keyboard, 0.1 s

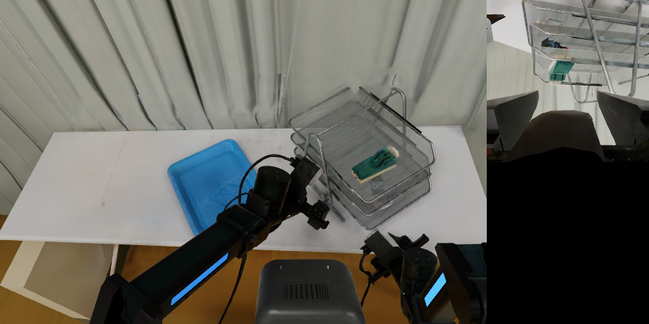R 249 889 372, -7 51 86, -75 54 -38, 35. L 64 690 411, 62 56 55, -67 1 74, 66. Camera 956, -11 80 60, 99 14 0

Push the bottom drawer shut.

R> d1 s3
